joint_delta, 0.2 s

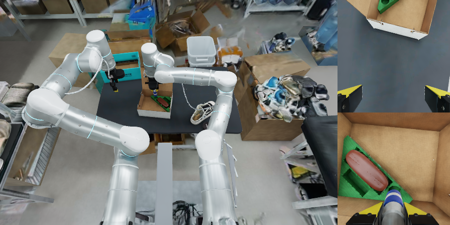R joints -18 23 15 100 -85 2 -10, 806 123 140, 0 0 -100, 2 100 0, 27. L joints 127 86 8 96 54 14 -11, 739 392 270, 0 0 -100, -99 -12 0, 85. Camera -117 -18 1266, 53 2 -85, 0 -100 -2

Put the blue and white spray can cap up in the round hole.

R499500495500499505498473 L500500500500500500500501
